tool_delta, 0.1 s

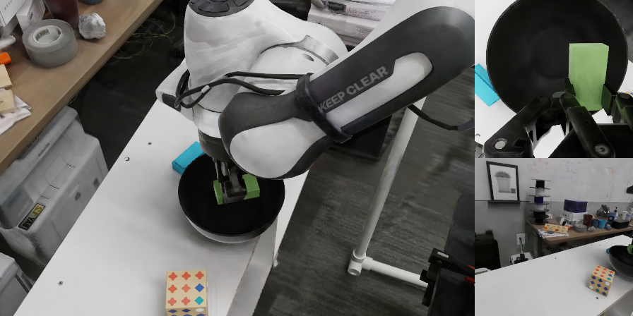R -14 680 463, 0 100 0, 22 0 -98, 32. Camera 790, 0 79 61, 100 0 0

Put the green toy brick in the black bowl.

R498498515500500500468
